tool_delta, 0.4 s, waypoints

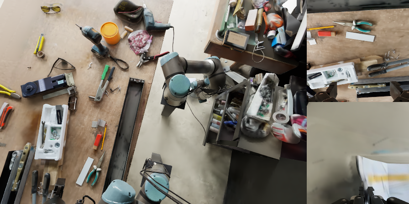R 446 1830 502, -26 97 -1, -5 0 100, 9. L -363 677 -219, -44 89 8, -22 -2 -98, 88. Camera 1942, 0 98 20, 100 0 0

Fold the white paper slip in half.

R505511485500500500492
